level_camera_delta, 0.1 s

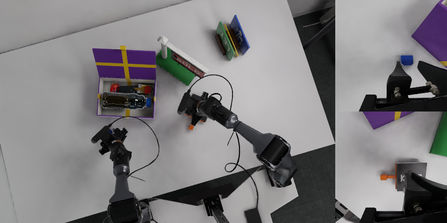R 101 1394 154, -19 98 8, 39 0 92, 9. L -254 1444 47, -34 87 36, 74 0 68, 47. Camera 1470, -1 99 10, 100 1 0

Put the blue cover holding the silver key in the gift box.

R500500500500500500491 L496507504501499500501
